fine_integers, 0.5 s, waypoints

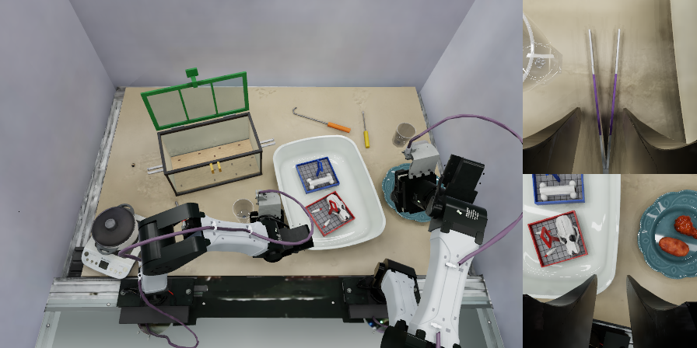R 198 -322 221, 70 16 -70, 23 -97 1, 31. L 176 5 19, 71 8 -70, 10 -100 -2, 43. Camera -150 22 976, 47 0 -88, -1 -100 0
19781,-32193,22079,-28018,-3271,-11796,3059,17632,475,1912,-28486,-1279,-11911,4274

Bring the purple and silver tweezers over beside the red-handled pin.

19779,-32195,22074,-28020,-3271,-11794,3166,18008,376,2467,-28665,-1435,-11829,4352
